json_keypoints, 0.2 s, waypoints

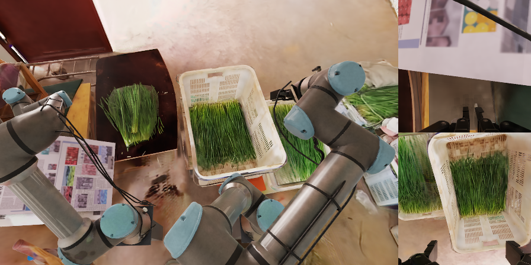R 377 -326 606, 47 3 -88, -1 100 3, 88. L 499 771 169, 0 0 -100, -17 98 0, 11. Camera -97 8 1248, 47 -3 -88, -2 -100 2
{"right": {"points": [320.3, -329.5, 712.0, 377.7, -379.3, 604.6, 376.5, -271.8, 608.0]}, "left": {"points": [498.4, 770.8, 288.7, 496.0, 785.8, 168.6, 501.4, 755.7, 168.7]}}

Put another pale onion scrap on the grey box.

{"right": {"points": [320.3, -329.5, 712.0, 377.7, -379.3, 604.7, 376.5, -271.8, 608.1]}, "left": {"points": [500.8, 683.2, 307.5, 500.3, 698.4, 187.5, 501.7, 667.6, 187.5]}}
